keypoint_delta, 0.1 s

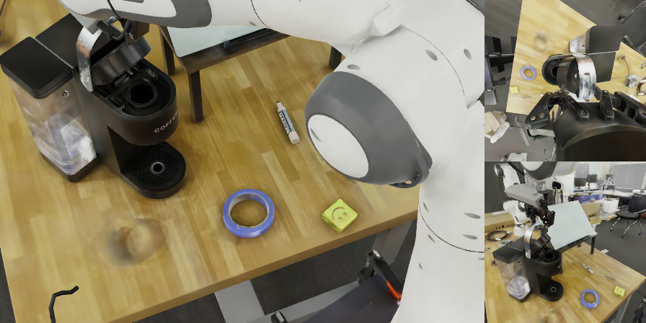R -200 774 770, -8 99 15, -68 -17 71, 66. Camera 1176, 0 84 55, 100 0 0

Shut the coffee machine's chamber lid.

R486495510505495484507509476
